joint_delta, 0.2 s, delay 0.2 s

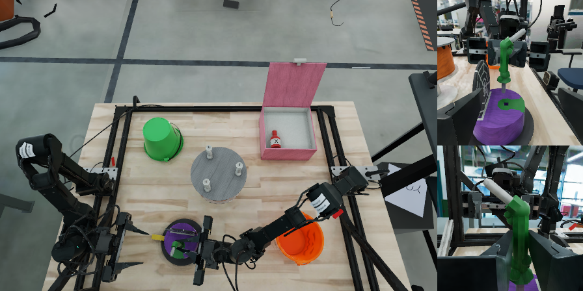R joints 30 144 89 63 38 -8, -212 139 158, 15 98 11, 99 -16 6, 14. L joints -78 86 16 53 -72 -16, -220 246 157, -10 -99 -9, -99 10 0, 74. Camera -254 5 919, 44 1 -90, -1 -100 -2

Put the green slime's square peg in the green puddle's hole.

R496522516514491518486 L500500500500500500501
